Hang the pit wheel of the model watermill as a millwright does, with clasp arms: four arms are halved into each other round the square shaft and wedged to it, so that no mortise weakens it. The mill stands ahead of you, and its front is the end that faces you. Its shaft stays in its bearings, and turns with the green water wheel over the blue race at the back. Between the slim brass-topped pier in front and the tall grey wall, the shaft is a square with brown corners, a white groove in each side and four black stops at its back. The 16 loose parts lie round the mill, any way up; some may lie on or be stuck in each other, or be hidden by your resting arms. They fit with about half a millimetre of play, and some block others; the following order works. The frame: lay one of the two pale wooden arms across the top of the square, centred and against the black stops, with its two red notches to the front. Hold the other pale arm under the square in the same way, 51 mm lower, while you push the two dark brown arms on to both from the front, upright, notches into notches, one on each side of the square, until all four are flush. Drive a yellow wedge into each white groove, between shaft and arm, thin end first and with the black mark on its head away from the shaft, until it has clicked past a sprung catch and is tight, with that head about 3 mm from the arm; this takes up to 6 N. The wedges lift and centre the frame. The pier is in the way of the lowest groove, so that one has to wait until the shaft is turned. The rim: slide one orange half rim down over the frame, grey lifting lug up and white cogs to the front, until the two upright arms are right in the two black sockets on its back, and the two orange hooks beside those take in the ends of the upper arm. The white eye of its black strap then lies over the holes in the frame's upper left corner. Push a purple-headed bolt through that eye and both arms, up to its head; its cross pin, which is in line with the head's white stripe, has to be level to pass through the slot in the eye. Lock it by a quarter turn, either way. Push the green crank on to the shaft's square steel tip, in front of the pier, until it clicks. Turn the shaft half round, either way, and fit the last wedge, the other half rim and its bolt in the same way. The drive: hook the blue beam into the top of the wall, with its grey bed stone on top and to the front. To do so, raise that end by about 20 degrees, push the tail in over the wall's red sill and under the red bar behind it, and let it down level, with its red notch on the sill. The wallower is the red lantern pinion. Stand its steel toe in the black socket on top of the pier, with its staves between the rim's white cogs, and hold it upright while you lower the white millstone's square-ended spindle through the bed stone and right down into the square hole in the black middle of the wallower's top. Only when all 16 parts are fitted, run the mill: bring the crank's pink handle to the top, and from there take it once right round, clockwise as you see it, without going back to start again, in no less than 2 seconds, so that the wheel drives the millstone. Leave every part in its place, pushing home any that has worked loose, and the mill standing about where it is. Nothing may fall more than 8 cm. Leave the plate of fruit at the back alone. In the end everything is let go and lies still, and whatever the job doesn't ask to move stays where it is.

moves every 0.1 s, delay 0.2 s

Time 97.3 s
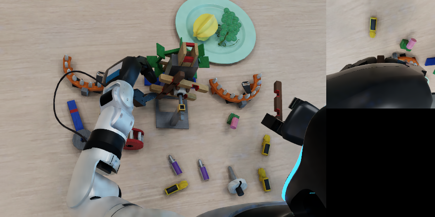C563 R599654316504592538401499514013e634597265 L526661336584554503498499600025e498630269

L503503500
L502501500
hold
L500500500501500501473
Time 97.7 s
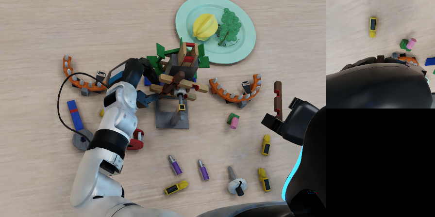C563 R599654316504592538401499514013e634597265 L527662336584555503497499600025e499631270

L500500500501500500473
L500500500501500500484
L500500500500501500490
L500500500500500500490
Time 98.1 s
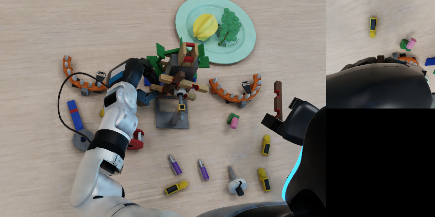C563 R599654316504592538401499514013e634597265 L527662336584555503497498600013e499631270

L500501500500500500490
hold
hold
hold
hold
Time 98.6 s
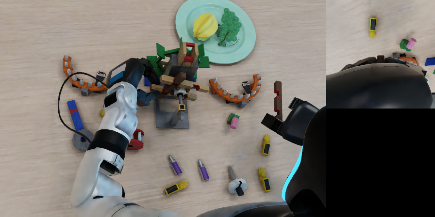C563 R599654316504592538401499514013e634597265 L527662336584555503498498600013e499631270

L500500500497498498490
L500501500494497495490
R498498500498505505491 L500500500495497496491
R497497501497511511491 L499500500497498497491
R494494501495515515491
R492493501495516516491
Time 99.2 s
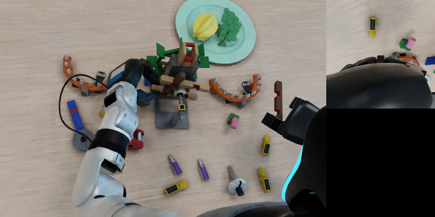C563 R599654317502593536402495519013e634597264 L527663336585552503496502600013e500631270

R488491501494515517491
R487491502493515517491
R484491502492514518491
R483492501491514518491
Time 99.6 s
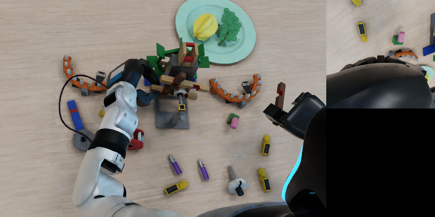C563 R596650318491595530410479538013e634597264 L527663336586552503495503600013e500631270

R481493501491513518491
R480493501491513518491
R478493501491512519491
R477492501491511519491
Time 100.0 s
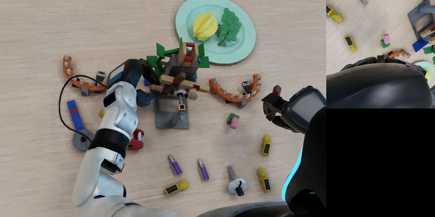C563 R590648318475594523424467555013e634599264 L527663336586551503495503600013e500631270

R476493500490510519491
R476493501490510518491
R476494501489509518491
R476495501490509518491
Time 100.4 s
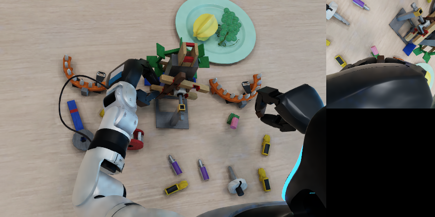C563 R582646318457589515441460570013e632604265 L527663336586551503495503600013e500631270

R476496501490508519491
R476496500489507519491
R477497501489507519491
R477498501489506519491
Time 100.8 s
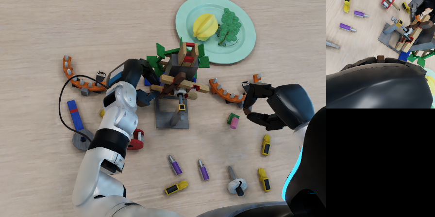C563 R574645319438578508461461583013e629612267 L527663336586551503495503600013e500631270

R478499502489506519491
R480500504489506518491
R480501505489505518491
R481501505489504519491
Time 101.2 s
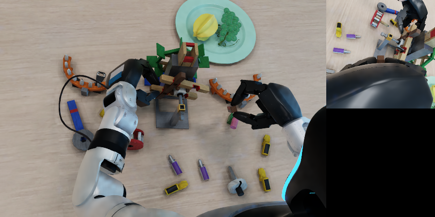C563 R567645319424565503475467591013e626618268 L527663336586551503495503600013e500631270

R482502506489504519491
R482501507489503520491
R484503508488503520491
R485502510489502520491
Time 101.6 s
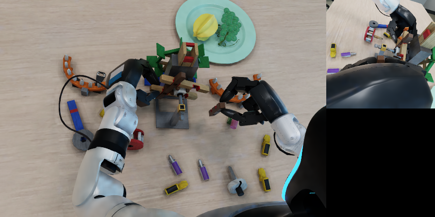C563 R561647321412548499487478597013e620624268 L527663336586551503495503600013e500631270

R486501512490501519491
R488500512491501517491
R490499509493500514491
R492498508495500512491
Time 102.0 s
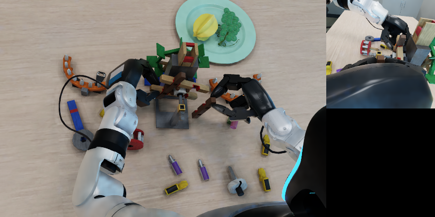C563 R557649325404526497495492600013e615628269 L527663336586551503495503600013e500631270

R493497507496499510491
R493496507497499509491
R492496507497499509491
R492496507497499509491
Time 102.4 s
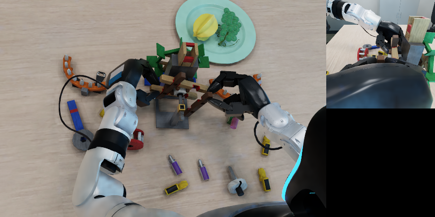C563 R556650328401516497497499600013e612630271 L527663336586551503495503600013e500631270

R493496505498499507491
R494496501500498505491
R493495499501498503491
R493494499502498502491
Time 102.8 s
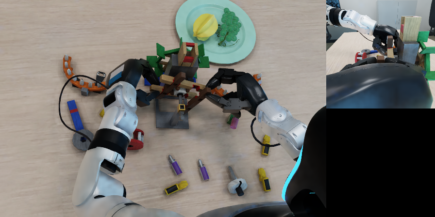C563 R556651330401511497498502600013e611630272 L527663336586551503495503600013e500631270

R493495499501498502491
R493495498502498502491
R495496498
R496497499
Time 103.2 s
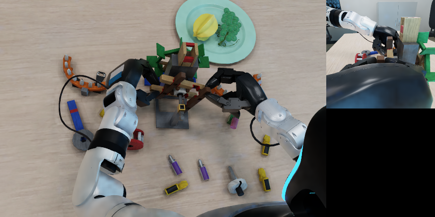C563 R555650330401510497497502600013e610630272 L527663336586551503495503600013e500631270

R497499499
R498500499
hold
hold
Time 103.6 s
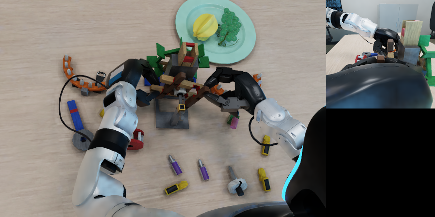C563 R554649330400508496496501600013e610630272 L527663336586551503495503600013e500631270

hold
R499499501500500499491
R498499503
R499500505
R500501507
R501503507
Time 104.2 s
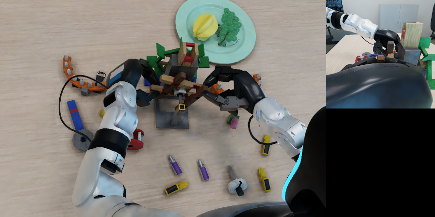C563 R553648331400508495495500600013e610630273 L527663336586551503495503600013e500631270

R501503506
R501502505
R500501505499500499491
R500501505
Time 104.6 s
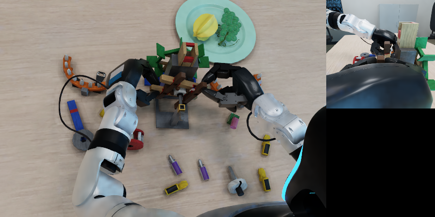C563 R553648332400509496496501600013e608630274 L527663336586551503495503600013e500631270

R501502506
R501502506498500499491
R501502506
R501501507
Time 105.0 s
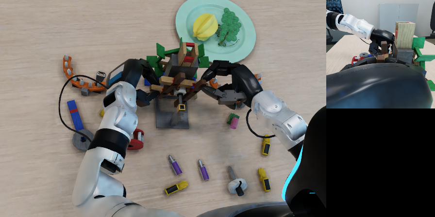C563 R552648334401509495495502600013e608629276 L527663336586551503495503600013e500631270

R501501505
R502500504
R501501503
R501502503
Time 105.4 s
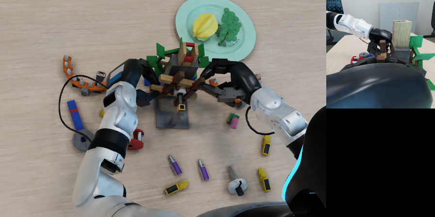C563 R552649335401509494495503600013e607629277 L527663336586551503495503600013e500631270

R501502503
R501502503502501499491
R501502504504502498491
R501501504506503498491
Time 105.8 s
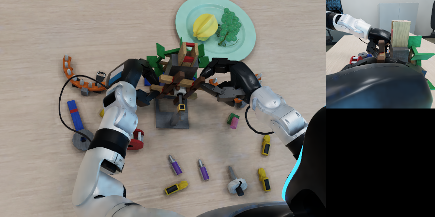C563 R552649336401509495495503600013e606629277 L527663336586551503495503600013e500631270

R501502504504503498491
R502502502502502499491
R502502501
R502502501
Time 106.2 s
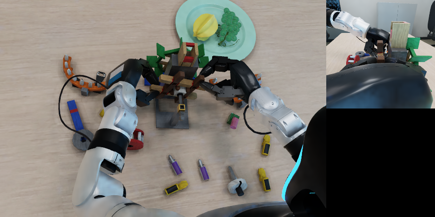C563 R552649337401510497497498600013e606629277 L527663336586551503495503600013e500631270

R502502501
R502502501
R501502500
R501501500
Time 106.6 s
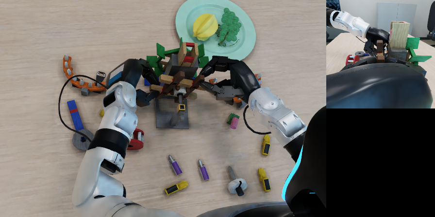C563 R552649337401510497497497600013e606630277 L527663336586551503495503600013e500631270

R501501500
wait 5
L500500500500500500522
L500500500500500500522
L500500500500500500516
L500500500500500500511
L500500500500500500508
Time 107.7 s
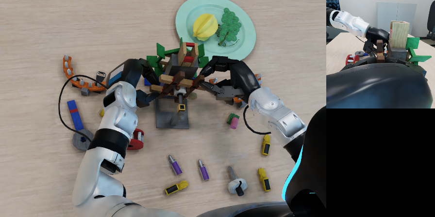C563 R552649337401510497497497600013e606630277 L527663336586551503495503600021e500631270

L500500500500500500507
L500500500500500500506
L500500500500500500505
L496497500500500500505
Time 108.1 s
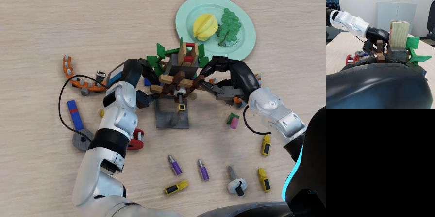C563 R552649337401510498497497600013e606630277 L527662336586551503495503600024e499630270

L492495500500500500505
L484490500500500500505
L479488500499499500505
L484491500499499500505
R500500500500500500521 L492495500500499500505
R500500500500500500521 L496499499500499500505
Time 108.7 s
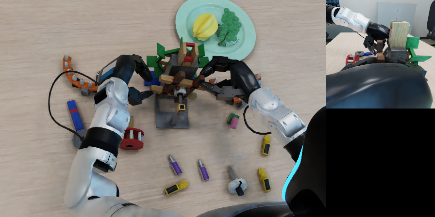C563 R552649337401510498497497600013e606630277 L522659336586552503495503600025e497629269

R500500500500500500515 L497500499500499500505
R498497501501499501510 L497501500
R497496501502499501508 L497501500
R498496501501499501506 L496501500
